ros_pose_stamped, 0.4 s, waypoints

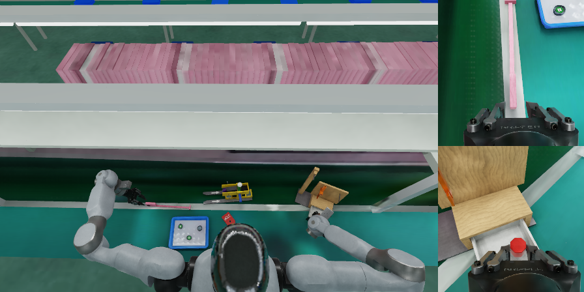R 353 -537 42, 40 -44 -81, -73 -68 1, 25. L 414 523 69, -2 -41 -91, -100 5 0, 33. Camera -81 37 1383, 57 3 -82, 2 -100 -2
right_pose: {position: {x: 0.3526, y: -0.5371, z: 0.0417}, orientation: {x: 0.873, y: -0.376, z: 0.282, w: 0.129}}
right_gripper: {position: 0.0251}
left_pose: {position: {x: 0.4142, y: 0.5226, z: 0.0688}, orientation: {x: 0.676, y: -0.707, z: 0.143, w: 0.151}}
left_gripper: {position: 0.0332}

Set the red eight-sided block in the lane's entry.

right_pose: {position: {x: 0.3621, y: -0.5168, z: 0.0917}, orientation: {x: 0.871, y: -0.376, z: 0.290, w: 0.127}}
right_gripper: {position: 0.0174}
left_pose: {position: {x: 0.4148, y: 0.5224, z: 0.0686}, orientation: {x: 0.675, y: -0.708, z: 0.143, w: 0.151}}
left_gripper: {position: 0.0342}
